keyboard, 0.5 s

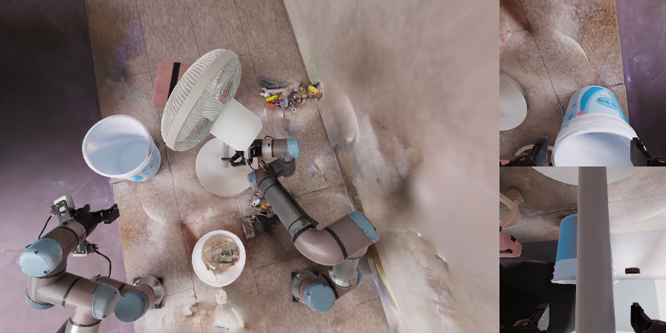R -35 1043 317, -96 27 5, -5 0 -100, 88. L -444 944 65, 1 88 48, -100 1 -1, 88. Camera 1363, 8 97 23, 100 -8 0

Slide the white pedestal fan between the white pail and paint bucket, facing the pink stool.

R> q1
